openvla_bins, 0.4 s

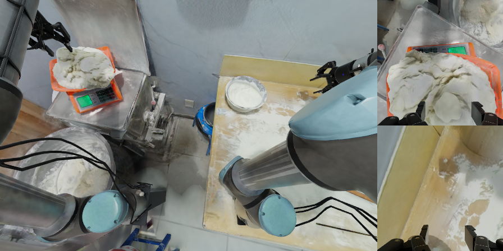R 568 -179 676, -7 6 100, 23 97 -4, 54. L -522 -304 619, 2 38 92, -95 30 -11, 68. Camera 767, -2 -38 -92

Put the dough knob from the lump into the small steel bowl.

128 128 128 128 128 128 157 128 128 129 128 128 128 81
